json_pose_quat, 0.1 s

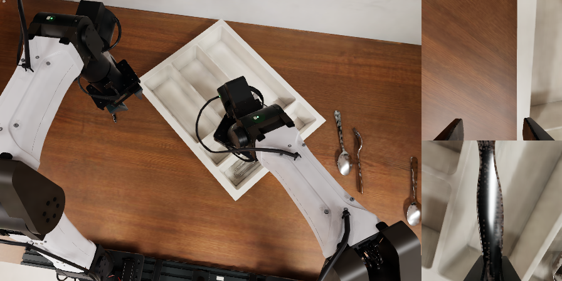R 343 -19 95, 17 17 -97, -33 -92 -22, 9. L 381 227 156, 0 -19 -98, 70 -70 14, 39. Camera 152 6 747, 26 4 -96, 15 -99 0
{"right": {"position": [0.343, -0.019, 0.095], "rotation": [0.098, -0.977, 0.178, -0.068], "gripper": 0.009}, "left": {"position": [0.381, 0.227, 0.156], "rotation": [0.091, 0.922, 0.374, -0.035], "gripper": 0.039}}

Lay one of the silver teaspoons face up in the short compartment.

{"right": {"position": [0.349, -0.008, 0.088], "rotation": [0.075, -0.963, 0.257, 0.002], "gripper": 0.000}, "left": {"position": [0.392, 0.266, 0.130], "rotation": [-0.004, 0.944, 0.331, -0.002]}}
